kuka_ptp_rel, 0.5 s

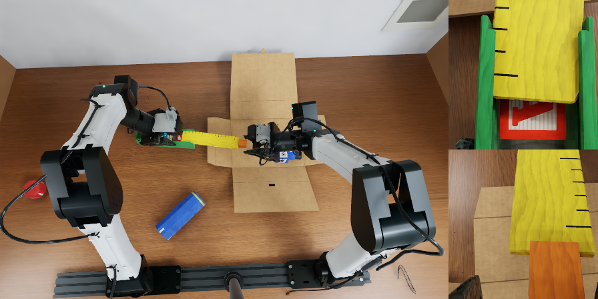R joints 7 106 57 -12 -59 -62, 356 -57 102, 14 88 -45, 99 -12 6, 45. L joints 2 122 96 -67 35 102, 399 169 88, -2 -58 -81, -99 12 -5, 47. Camera 68 20 797, 37 -1 -93, -4 -100 -1

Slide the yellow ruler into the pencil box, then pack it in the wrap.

R: PTP_REL {A1 0.06, A2 0.10, A3 0.20, A4 -0.02, A5 0.03, A6 0.11}
R: GRIP(45.6)
L: PTP_REL {A1 -0.02, A2 -0.05, A3 -0.07, A4 0.04, A5 -0.02, A6 -0.03}
L: GRIP(36.3)
